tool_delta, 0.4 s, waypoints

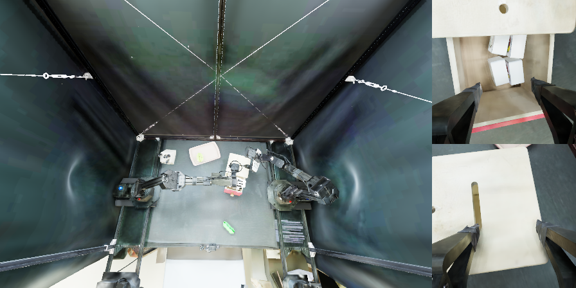R 228 1120 417, -65 72 23, 33 -1 94, 60. L 154 1137 266, 27 94 21, 95 -22 -22, 54. Camera 1241, 2 90 44, 100 -3 0

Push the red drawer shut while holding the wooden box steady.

R487494505502496498500 L476504449502522503499
